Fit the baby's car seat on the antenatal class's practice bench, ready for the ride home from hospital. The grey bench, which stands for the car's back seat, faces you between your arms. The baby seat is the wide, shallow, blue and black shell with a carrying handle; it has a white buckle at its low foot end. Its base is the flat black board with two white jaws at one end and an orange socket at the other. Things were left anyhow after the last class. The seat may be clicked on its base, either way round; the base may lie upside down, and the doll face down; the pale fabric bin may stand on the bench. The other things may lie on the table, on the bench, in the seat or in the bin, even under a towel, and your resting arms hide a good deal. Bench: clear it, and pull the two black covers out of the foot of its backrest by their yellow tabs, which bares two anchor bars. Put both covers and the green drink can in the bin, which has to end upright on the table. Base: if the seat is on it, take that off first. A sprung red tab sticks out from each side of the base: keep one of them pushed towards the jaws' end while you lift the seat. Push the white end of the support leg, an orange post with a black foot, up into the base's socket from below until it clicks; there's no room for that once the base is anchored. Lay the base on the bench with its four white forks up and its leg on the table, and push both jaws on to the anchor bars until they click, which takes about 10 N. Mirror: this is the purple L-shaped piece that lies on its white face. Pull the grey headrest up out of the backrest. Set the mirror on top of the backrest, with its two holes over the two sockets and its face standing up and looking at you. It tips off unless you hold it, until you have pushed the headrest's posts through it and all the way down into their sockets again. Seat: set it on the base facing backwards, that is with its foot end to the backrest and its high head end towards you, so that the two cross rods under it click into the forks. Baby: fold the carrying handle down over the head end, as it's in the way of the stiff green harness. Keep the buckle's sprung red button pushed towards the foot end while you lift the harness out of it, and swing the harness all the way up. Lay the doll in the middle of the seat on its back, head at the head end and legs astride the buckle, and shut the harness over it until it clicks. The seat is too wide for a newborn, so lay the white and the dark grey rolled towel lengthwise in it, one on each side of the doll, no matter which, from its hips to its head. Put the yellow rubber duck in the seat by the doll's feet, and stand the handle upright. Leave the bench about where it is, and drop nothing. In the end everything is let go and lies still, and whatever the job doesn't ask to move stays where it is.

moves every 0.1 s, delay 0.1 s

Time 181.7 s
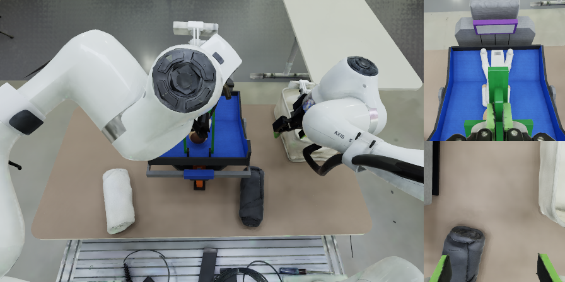C557 R564674369482597515598517511086e611594245 L491613364500572570600499500009e404593240

R498521474496503506500 L500516532497500501491
R495522474497503505500 L499518530497500501491
R492521474497504505500 L499519530497500501491
R488521475497505504500 L500522528496499501491
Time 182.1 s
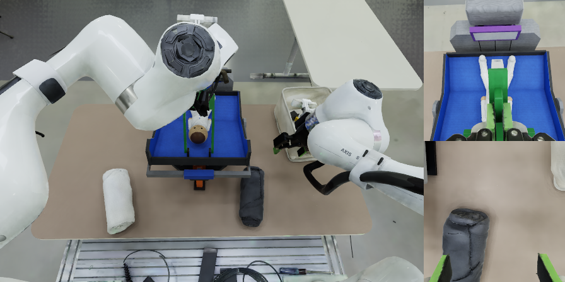C557 R564683357475596511597524505086e615595239 L491619377500575566600500500009e406593252

R486520477497505504500 L500523527496499501491
R482520479497505504500 L500525525496500501491
R481519480496505505500 L500525523497500500491
R477518482497505504500 L500527521497500500491
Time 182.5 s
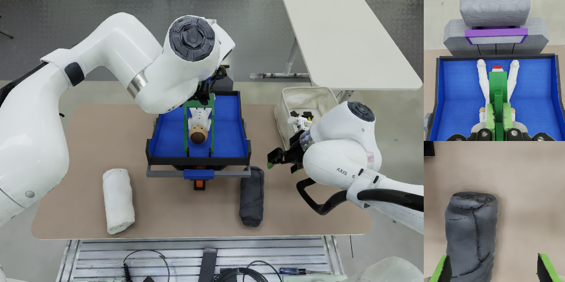C557 R558692347471595507595530497086e617596235 L491629388500579561600500500009e408594263

R476517483497505503500 L500528520497500500491
R474516483497505503500 L500529518497500501491
R473515485497506503500 L500530516497500501491
R483509493498504502500 L500531513497500500491
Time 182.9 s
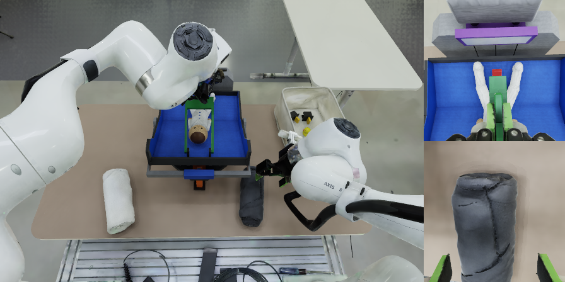C557 R548699340467594505594534489086e617596235 L491642396500582557600500500009e409597271

R494504499 L500531512497499500491
R501498503 L500531509498500500491
R501498501 L500532508498500501491
L500518505
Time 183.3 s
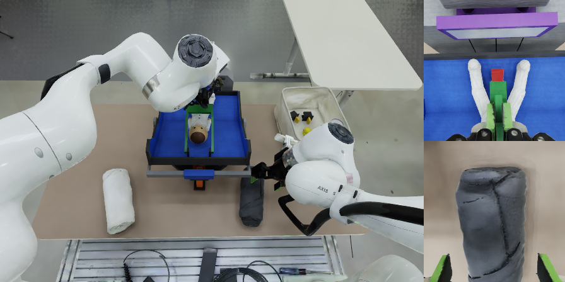C557 R546701338466594505593534486086e616596236 L491656400500585552600500500009e410599277

L500510503
L500507503500500500491
L500513503
L500516503
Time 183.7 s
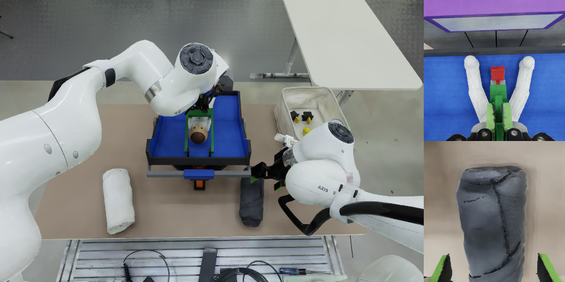C557 R546701338466594504593534486086e616596236 L491662400499586550600501500009e410599279

L500513503500500499491
L500511503
L500511503
L500510503
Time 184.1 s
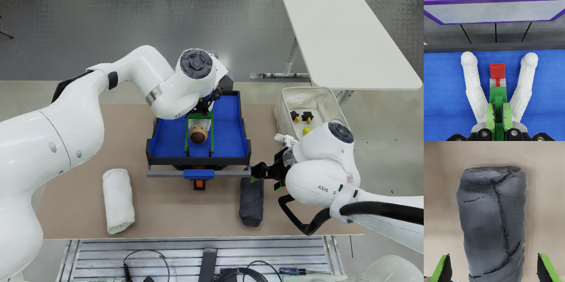C557 R546701338466594504593534486086e616596236 L491666400500587550600500500009e410600280

L500510503
L500510503
L500510503
L500510503
L500510503
L500507503
L500504503
L500502503
L500499503
L500496503
L500493504
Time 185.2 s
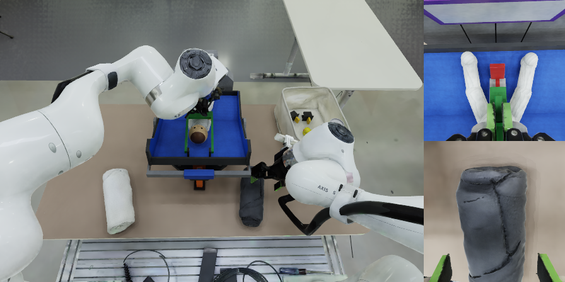C557 R546701338466594504593534486086e616596236 L491666400500587550600500501009e410600280

L500493504
L500494504
L500494504
L500494504
